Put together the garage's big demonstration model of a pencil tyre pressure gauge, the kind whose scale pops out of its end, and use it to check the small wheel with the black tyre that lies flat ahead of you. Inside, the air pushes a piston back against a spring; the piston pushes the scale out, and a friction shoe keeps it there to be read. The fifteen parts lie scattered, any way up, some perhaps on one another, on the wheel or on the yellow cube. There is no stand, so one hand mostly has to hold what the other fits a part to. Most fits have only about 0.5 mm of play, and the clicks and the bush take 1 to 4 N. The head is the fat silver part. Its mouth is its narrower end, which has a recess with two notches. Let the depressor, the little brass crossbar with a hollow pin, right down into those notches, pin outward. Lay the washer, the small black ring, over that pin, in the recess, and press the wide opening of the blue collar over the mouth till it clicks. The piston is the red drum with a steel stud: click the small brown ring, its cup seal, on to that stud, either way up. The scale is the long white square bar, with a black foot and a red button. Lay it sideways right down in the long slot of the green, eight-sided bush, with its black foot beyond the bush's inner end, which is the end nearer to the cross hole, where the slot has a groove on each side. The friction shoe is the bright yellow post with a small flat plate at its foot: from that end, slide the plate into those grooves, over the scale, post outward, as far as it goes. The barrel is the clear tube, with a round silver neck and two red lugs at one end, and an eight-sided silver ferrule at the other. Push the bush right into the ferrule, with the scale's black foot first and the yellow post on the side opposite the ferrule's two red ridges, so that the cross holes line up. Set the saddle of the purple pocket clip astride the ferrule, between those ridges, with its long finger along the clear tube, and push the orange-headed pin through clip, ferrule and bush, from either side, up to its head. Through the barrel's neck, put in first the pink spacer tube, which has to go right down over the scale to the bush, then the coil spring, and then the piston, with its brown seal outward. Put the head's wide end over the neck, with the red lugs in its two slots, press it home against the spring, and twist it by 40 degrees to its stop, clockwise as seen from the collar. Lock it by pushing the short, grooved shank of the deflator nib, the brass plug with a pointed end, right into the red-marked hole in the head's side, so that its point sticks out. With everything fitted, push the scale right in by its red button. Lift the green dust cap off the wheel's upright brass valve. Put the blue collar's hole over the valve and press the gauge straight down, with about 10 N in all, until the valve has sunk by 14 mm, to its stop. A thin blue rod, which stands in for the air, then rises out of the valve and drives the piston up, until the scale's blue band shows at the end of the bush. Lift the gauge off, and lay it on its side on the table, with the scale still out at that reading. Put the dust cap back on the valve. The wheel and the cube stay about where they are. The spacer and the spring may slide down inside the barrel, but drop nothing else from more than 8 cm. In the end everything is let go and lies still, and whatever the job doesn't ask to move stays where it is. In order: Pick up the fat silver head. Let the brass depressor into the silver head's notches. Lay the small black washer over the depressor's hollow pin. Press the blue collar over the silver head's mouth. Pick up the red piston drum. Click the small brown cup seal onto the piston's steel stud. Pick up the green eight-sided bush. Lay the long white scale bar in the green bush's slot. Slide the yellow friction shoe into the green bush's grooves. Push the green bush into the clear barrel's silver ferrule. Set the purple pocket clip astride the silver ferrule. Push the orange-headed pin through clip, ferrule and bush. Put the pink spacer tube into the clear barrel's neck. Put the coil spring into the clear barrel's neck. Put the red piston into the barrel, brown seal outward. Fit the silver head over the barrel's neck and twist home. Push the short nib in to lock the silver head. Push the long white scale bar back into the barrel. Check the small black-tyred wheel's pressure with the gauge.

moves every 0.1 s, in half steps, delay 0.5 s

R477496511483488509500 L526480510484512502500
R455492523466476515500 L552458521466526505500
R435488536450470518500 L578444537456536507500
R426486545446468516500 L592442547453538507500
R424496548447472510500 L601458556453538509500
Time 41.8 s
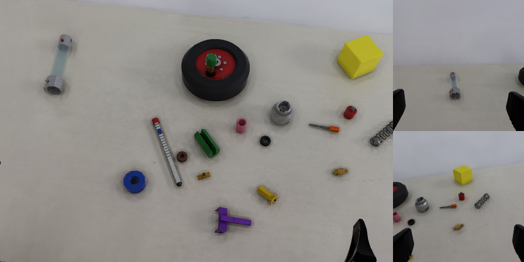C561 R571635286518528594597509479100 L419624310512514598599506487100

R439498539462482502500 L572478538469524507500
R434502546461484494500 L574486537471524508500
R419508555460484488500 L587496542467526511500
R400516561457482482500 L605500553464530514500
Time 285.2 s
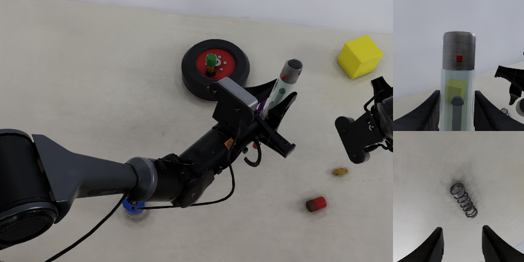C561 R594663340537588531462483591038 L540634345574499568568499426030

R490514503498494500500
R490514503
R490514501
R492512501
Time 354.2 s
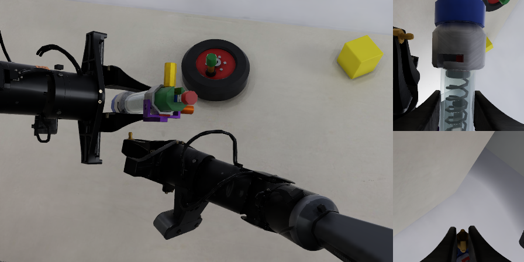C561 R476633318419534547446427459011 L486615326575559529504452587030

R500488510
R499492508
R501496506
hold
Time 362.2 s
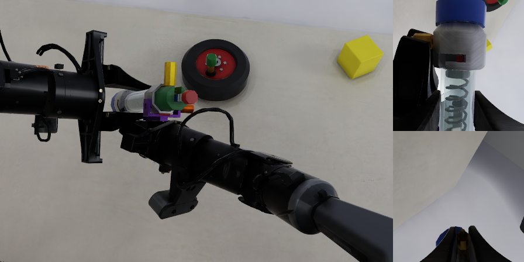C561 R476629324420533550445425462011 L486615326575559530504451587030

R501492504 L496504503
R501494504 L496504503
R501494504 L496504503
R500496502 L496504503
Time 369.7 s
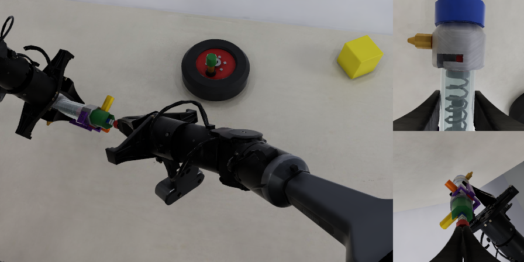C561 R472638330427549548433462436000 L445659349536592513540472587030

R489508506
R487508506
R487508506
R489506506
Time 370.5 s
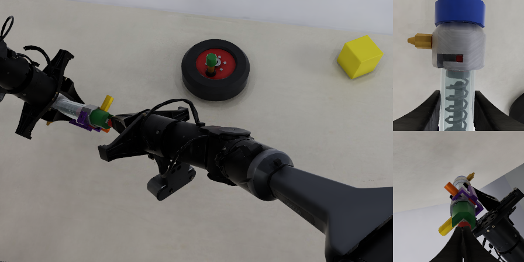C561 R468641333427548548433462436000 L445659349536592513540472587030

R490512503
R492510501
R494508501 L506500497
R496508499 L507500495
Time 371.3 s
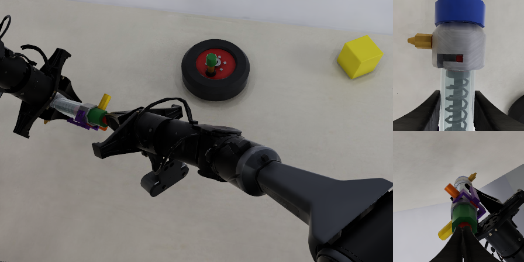C561 R466642335427547549433463436000 L443659350535592514539471587030

L507500495
L507500495
L505500495
R509494493 L505500495
R518488487498500500500 L505500495
R526482482 L505500495
R527476478496500501500
R522480485 L497500505
R515484490 L490500512
R512488496 L484502515505496503490
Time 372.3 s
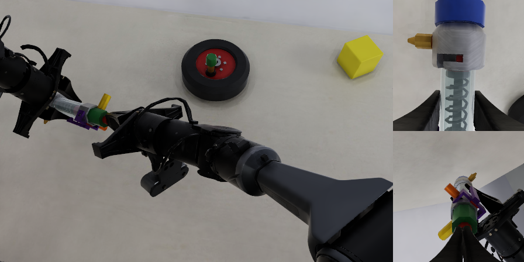C561 R466642334427548549433463436000 L444659350536592514540472587030

R512490498 L486502512
R510490499 L489502510
R512490498 L489502510
R508490499 L491500507
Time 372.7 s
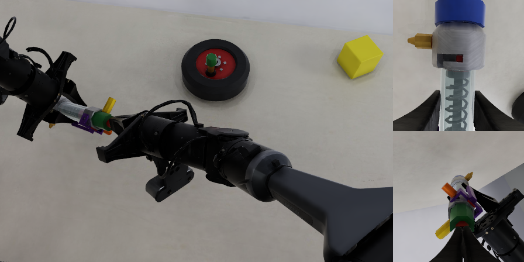C561 R468640332427548548433462436000 L446659348537592511541473587030

R504494499 L493500505
L496500503
hold
hold
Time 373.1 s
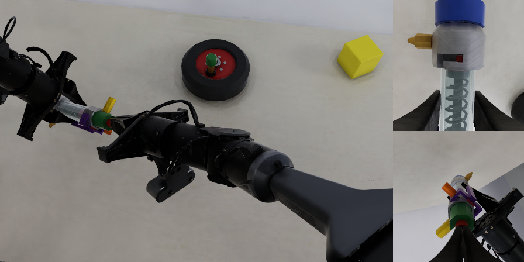C561 R469640332427548548433462436000 L446659348537592511541473587030

hold
R508468525494518511500
R514434551485536524500
R523414569479550534514
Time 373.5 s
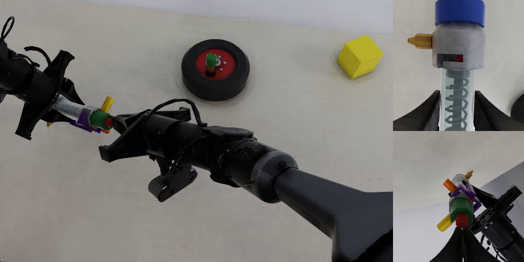C561 R470639331427548548433462436000 L445659349536592512541473587030

R526406577476556540507
R531416574472556543500
R535426570470554543500
R536436563468552545507
R537444559468550545507
R537454555466548545507
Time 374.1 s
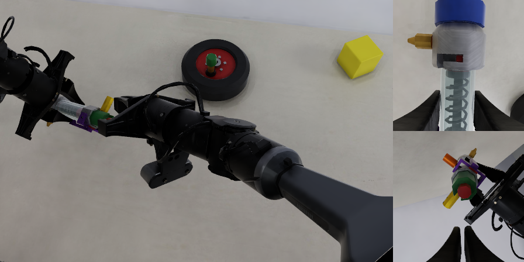C561 R472629340432544559427448455008 L445659349536592512540473587030

R538458553466546545500
R538468549464546546505
R535478547464546546500
R533490544464546546505
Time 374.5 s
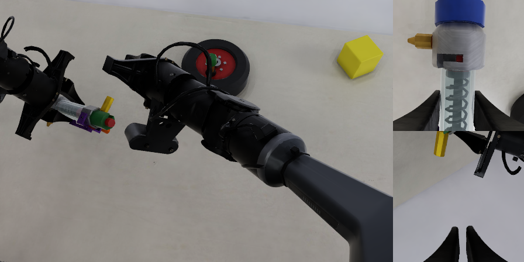C561 R478619350442540571433427487010 L445659349536592512540473587030

R533502542462544546500
R532512540462544544500
R530518538464542542500
R527524534460544544506
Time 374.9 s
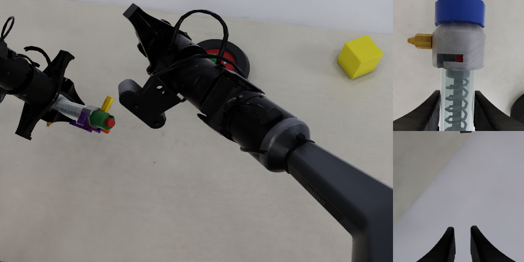C561 R484612358452541578453413516017 L445659349536592512540473587030

R527530532460544544506
R527536530460544544506
R525542529460544544500
R524546525460544544505
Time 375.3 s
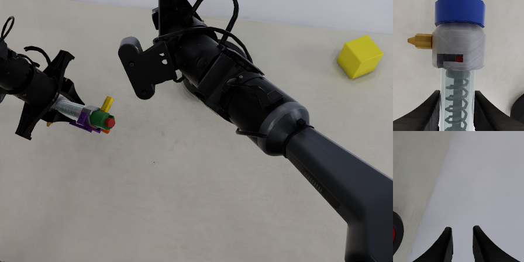C561 R490612363462545581481411541020 L445659349536592512540473587030

R522550523460544542500
R521554521460546542506
R521558519460546540500
R523564517460546540507
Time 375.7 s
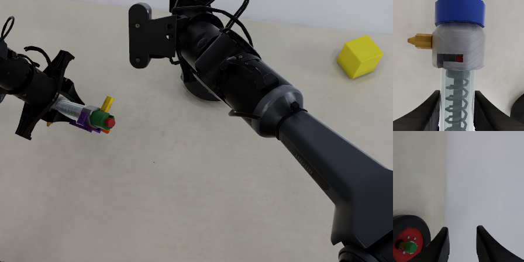C561 R495616368471554579514421559028 L445659349536592512540473587030

R522568515460546540505
R524570513462546540500
R526572512461548538500
R528574512461548538500
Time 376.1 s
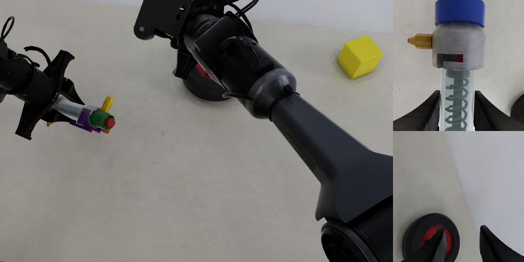C561 R499623371478564573546441566035 L445659349536592512540473587030

R528576512461548536500
R532578509461548536500
R534580509463550536500
R519556505473534524500
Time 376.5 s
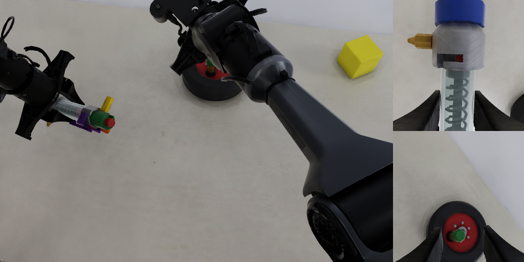C561 R503632373481573566571463561040 L445659349536592512540473587030

R507532503486518514500
R494512501495504505500
R490502501
R490502501
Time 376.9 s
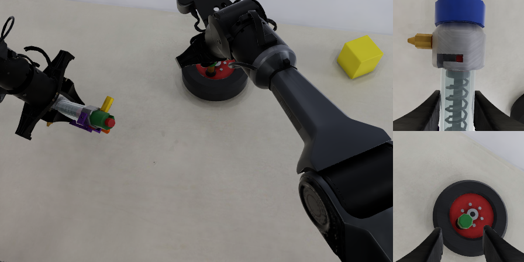C561 R510645375484583553592493539040 L445659349536592512540473587030

R490504501
R492504499
R494506499
R496504499
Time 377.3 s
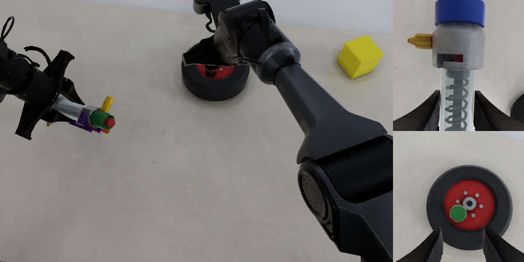C561 R512649375484585550595499531040 L445659349536592512540473587030

R496502499
hold
hold
R493516509
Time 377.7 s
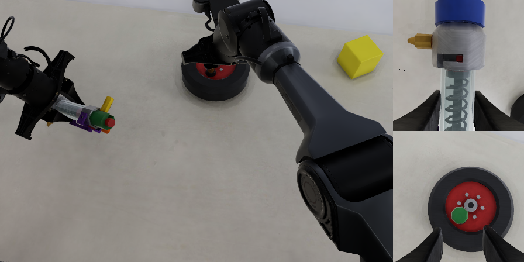C561 R512649375484585550595500531040 L445659349536592512540473587030

R490530518500496498500
R489536522
R489534520500494498500
R490526516
R492516513
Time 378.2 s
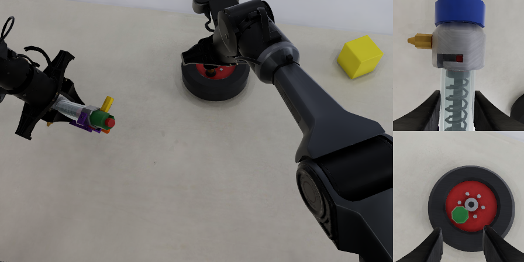C561 R512649376484585549595500531040 L445659349536592512540473587030

R494512513
R494510513
R494512513
R494512513
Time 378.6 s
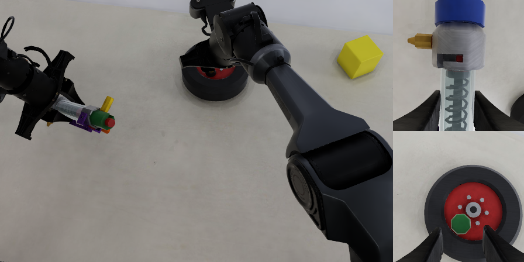C561 R510656378484586548595500533040 L445659349536592512540473587030

R494510511
R495504509504498499487
R495498507504498499487
R497496509504498499466
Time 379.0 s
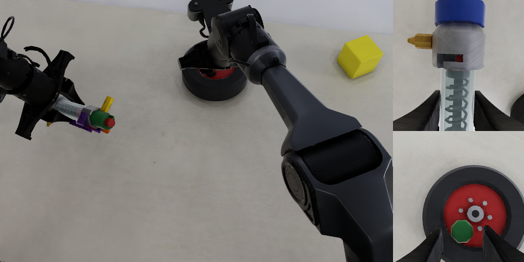C561 R510658380484587547594500533040 L445659349536592512540473587030

R497494509504498499472
R499496506504498499480
R499496504504498499480
R499496504504498499480
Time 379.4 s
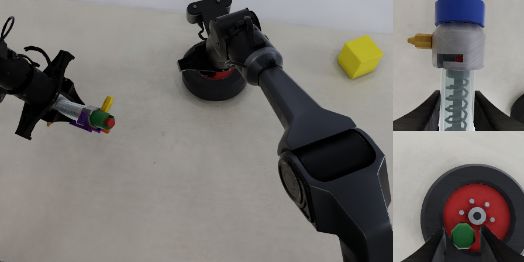C561 R509660380484587547594500533028 L445659349536592512540473587030

R499496504
R499496504
R499496504
hold
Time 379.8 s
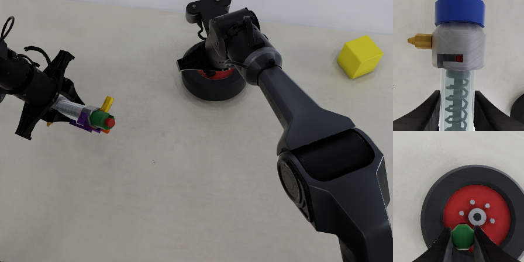C561 R509660380484587547594500534020 L445659349536592512540473587030

hold
hold
hold
R500492502
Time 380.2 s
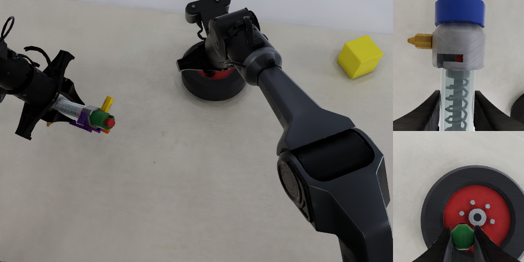C561 R509660381483586547594500534020 L445659349536592512540473587030

R500484502
R503478504 L518496501495498493490
R505472505 L536492501492496487490
R505470503 L578482505484492472490
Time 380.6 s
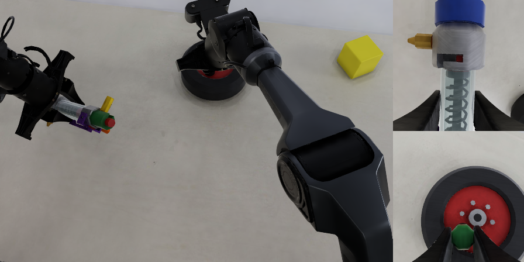C561 R509660381483586548594499534020 L445659349536592512540473587030

R502470502 L612476504474486459490
R504472497 L635468510470484450490
R506474489492502499490 L640460517472484448490
R520478483486506502490 L634452531476484447490
R533482479483510507490 L629446539478484449490
R564488466471518521490 L622438546478486449490
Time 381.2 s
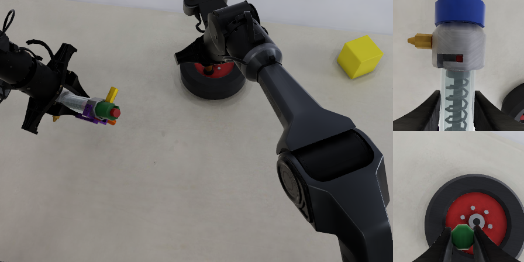C561 R508655383482585550594499535020 L450657352542590512535471589030

R591490458463526534490 L619434549480486448490
R602496450456532543490 L616426547482488448490
R601506444454532545490 L614422548482488446490
R584518441453530548490 L614420548482488444490
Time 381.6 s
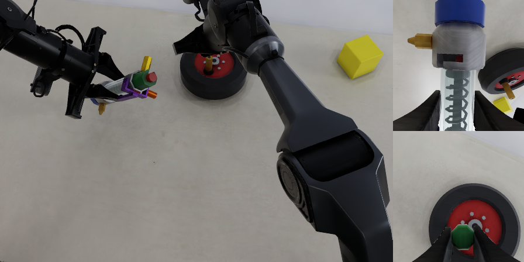C561 R508650383482585550594500534020 L472650358566575508516475595030

R572522441453526550490 L612418548479488442490
R544516453465518538490 L610440544475486443490
R521506465477508524490 L607458539472484446490
R502498475486500512490 L579498525476488459490
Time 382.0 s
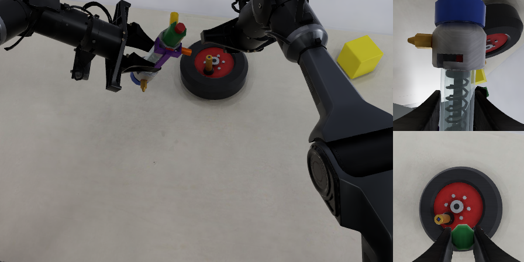C561 R523648379472588539596523516020 L489640369581557511501479598030

R492494477491498507490 L553526516484492472490
R491494479491496505490 L527520506491496483490
R491494481493496505490 L516504500497500490490
R491494483493496505490 L510486497499500492490
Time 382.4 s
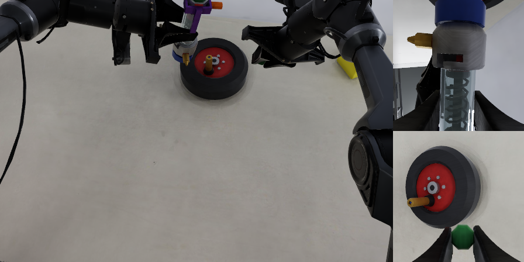C561 R534652374460587530590543497020 L506632378593534515487491599030

R494494487494498503490 L507482495499502492490
R497496490 L507484495499502492490
R499496496 L507484495499502492490
L507486495499502494490
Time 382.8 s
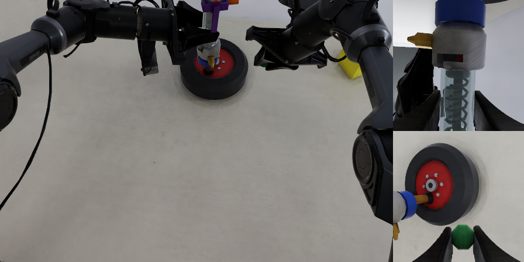C561 R534652373458586528589545496020 L511637381595527517482499598030

L507488493
L505492493
L505494493
L505496493
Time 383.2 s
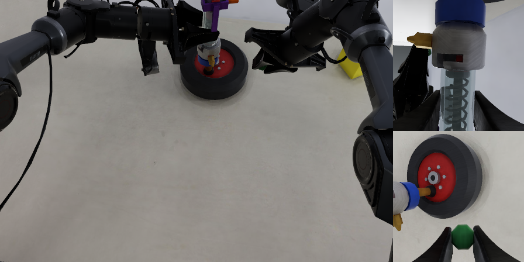C561 R533651371457587525589546497020 L511637381595526518482499598030

L503496495
hold
hold
hold
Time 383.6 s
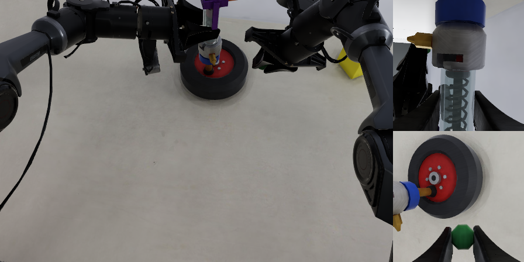C561 R533651371457586525589546496020 L512636381595525517482500598030

hold
L497500507
L494500511500498498490
L490502516
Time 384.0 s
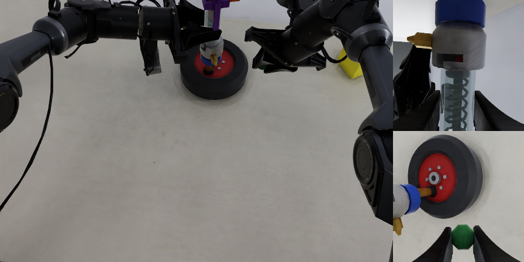C561 R533651371457586525589546496020 L512636380596524517483500599030

L490510514
L493512509
L491512507
L491510507
L491508507
L491508507
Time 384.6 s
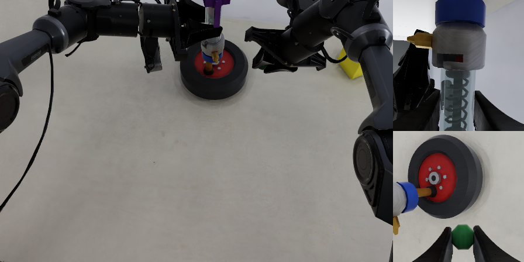C561 R533651371457586525589546496020 L513634381596523516484499599030

L493508507
L495506505
L498504500
hold
hold
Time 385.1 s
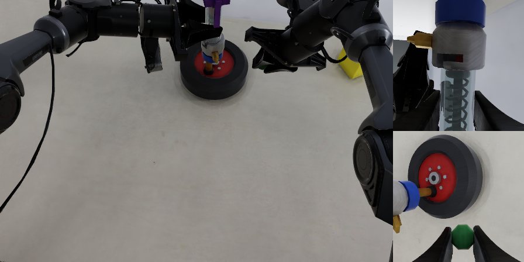C561 R533651371457586525589546496020 L512635381596523517483500599030

hold
L500506500
L498510500500498500490
L498508500
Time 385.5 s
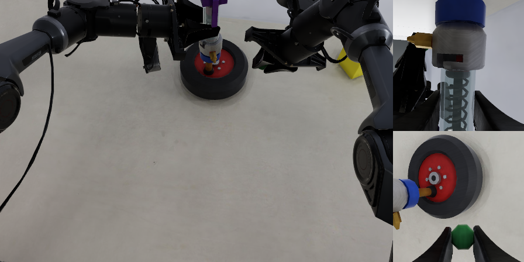C561 R533651371457586525589546496020 L512635382596523517482501598030

L498508500
L498504502
L498504502
L498502502
L498502502
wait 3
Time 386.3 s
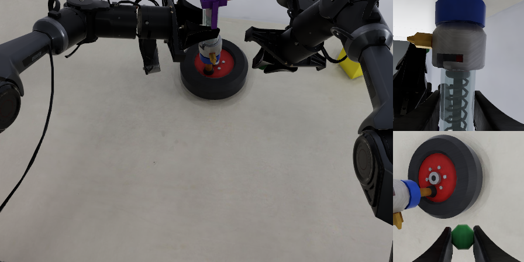C561 R533651371457586525589546496020 L512636382596523517482500598030

L498504502
L499508504
L498512502
L498514502
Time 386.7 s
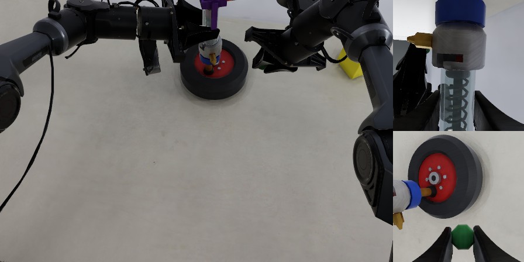C561 R533651371457586525589546496020 L511637382596523517482501598030

L500516500
L500516500
L500512500
L500508500
L500506500
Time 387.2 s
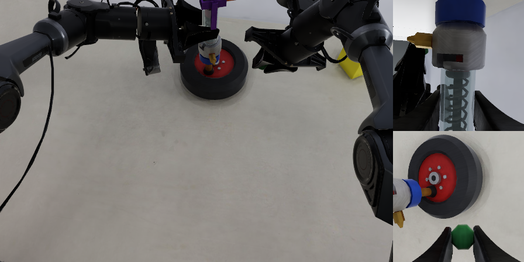C561 R533651371457586525589546496020 L511637382596523518482500598030

L500506500
L500506500
L500506500
hold
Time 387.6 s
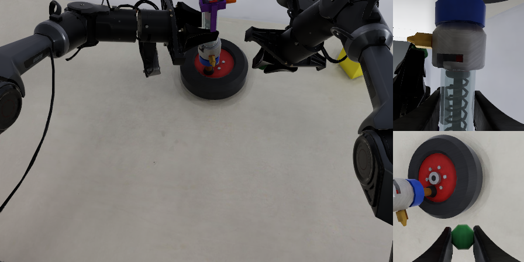C561 R533651371457586525589546496020 L511638382596523518482500598030

hold
hold
L500510500496500503490
L498516500
L498522500495500505490
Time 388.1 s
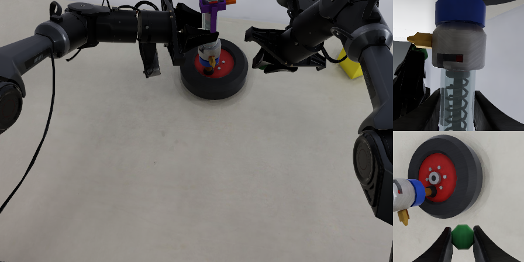C561 R533651371457586525589546496020 L511639382596523518482500598030

L498528500495500505490
L498530498495498505490
L498532498497500507490
L498536498497500507490
L498542498495500507490
L496548499495498507490
L496554499495498507490
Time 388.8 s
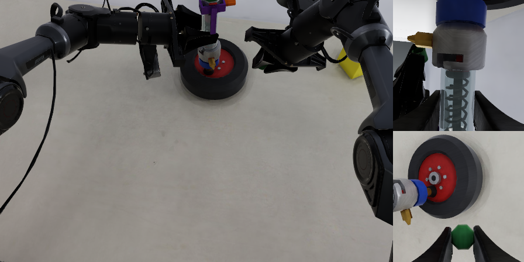C561 R533651371457586525589546496020 L511640382596524518481502598030

L495554497495500509490
L495560497494500511490
L495566497494500511490
L495568495492500511490
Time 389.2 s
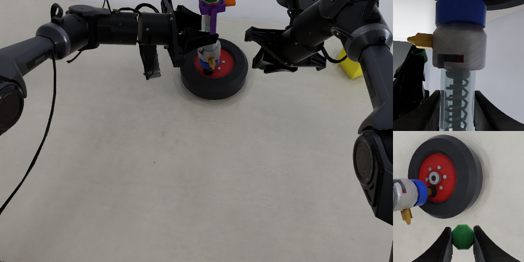C561 R533651371457586525589546496020 L511640382596523518481502598030

L495570495492500511490
L493566495492500511490
L493566495494500513490
L493566495494500513490
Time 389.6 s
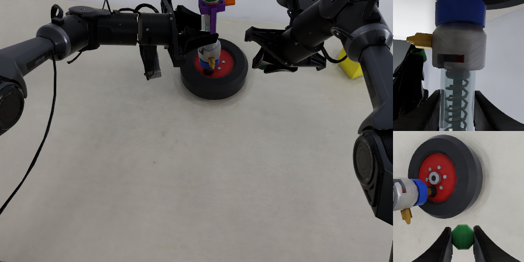C561 R533651371457586525589546496020 L511641383596523518481502598030

L495566495494500511490
L495566495492500511490
L493566495492500513490
L495558495494500511490
